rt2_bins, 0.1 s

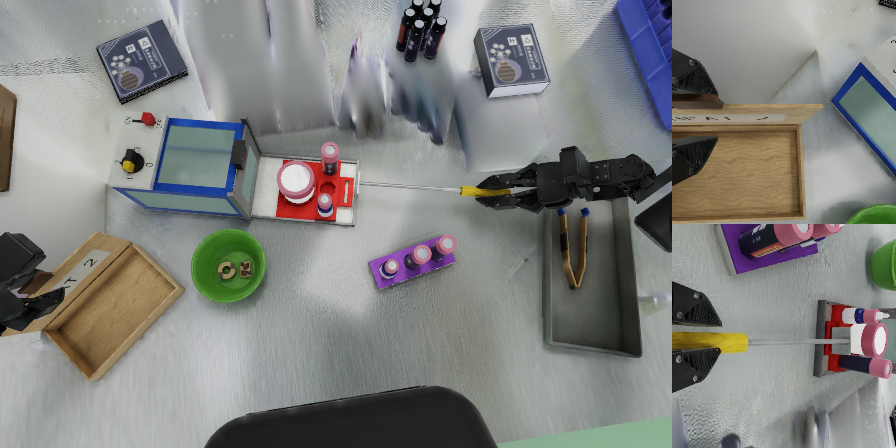R 438 -322 82, 15 74 -65, 99 -14 7, 20. L 273 475 193, 32 9 -94, -67 -68 -30, 38. Camera 176 -2 830, 27 -1 -96, -5 -100 0

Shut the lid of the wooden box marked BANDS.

0 128 128 128 128 128 128 255 121 121 123 132 120 127 166
